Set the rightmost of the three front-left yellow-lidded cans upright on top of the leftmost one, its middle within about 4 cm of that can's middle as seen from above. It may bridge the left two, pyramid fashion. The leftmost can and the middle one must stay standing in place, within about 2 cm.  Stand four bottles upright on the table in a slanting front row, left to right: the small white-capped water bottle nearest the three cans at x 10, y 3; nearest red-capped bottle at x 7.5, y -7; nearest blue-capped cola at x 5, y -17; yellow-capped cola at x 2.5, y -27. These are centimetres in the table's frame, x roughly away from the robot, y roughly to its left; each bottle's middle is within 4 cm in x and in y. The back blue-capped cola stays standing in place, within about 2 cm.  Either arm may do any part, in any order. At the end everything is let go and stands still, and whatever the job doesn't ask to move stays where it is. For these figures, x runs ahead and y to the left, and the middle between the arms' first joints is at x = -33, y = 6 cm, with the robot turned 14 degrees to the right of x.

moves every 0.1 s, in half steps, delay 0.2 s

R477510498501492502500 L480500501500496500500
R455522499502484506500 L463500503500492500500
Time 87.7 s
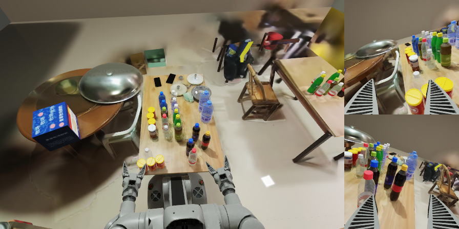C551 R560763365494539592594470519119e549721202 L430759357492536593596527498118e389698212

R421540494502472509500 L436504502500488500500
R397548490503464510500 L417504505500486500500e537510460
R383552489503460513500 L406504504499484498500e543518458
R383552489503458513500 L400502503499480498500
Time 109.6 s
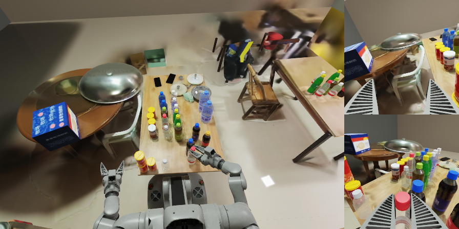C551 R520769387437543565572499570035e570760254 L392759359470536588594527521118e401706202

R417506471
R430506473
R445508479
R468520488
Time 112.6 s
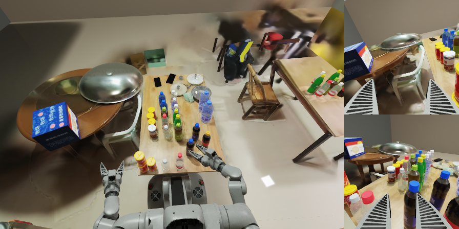C551 R525766388442540571577500564058e566759250 L392759359470536588594527521118e401706202

R509494511
R503494503
R503494503
R503494503
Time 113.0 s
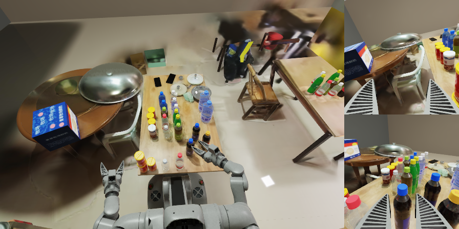C551 R529765393443539572578500562058e567761256 L392759359470536588594527521118e401706202

R501496502
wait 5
R490506513
R479514528
R462524545500502500495
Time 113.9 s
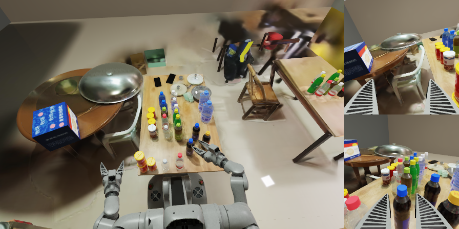C551 R529765394443539572578499562058e567761257 L392759359470536588594527521118e401706202

R456528559500502500495
R459522553500500500492
R467516544500500500495
R481506524502500499493
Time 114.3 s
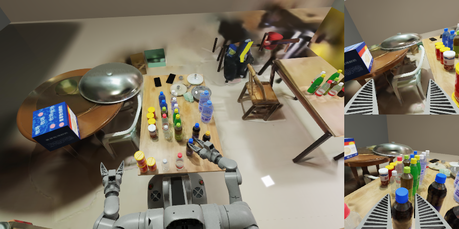C551 R523770402443539572579500561053e564762262 L392759359470536588594527521118e401706202

R494500508
R497498500500500500488
R496500498500500500488
R496502498500500500488
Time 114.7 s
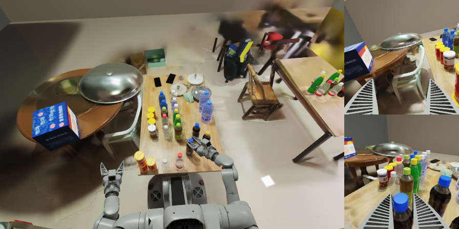C551 R520771406444539573579500561040e563763266 L392759359470536588594527521118e401706202

R496500498500500500488
R496500498500500500494
R497500497500500500494
R499488498500500500494
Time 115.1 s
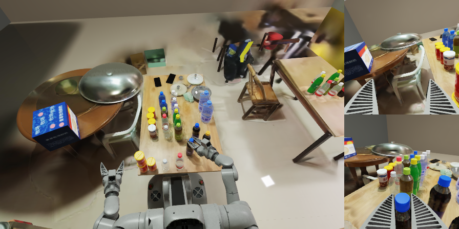C551 R520771407444539573579500561035e563763266 L392759359470536588594527521118e401706202

R499478498500500500504
R498470501
R498466501
R498476501
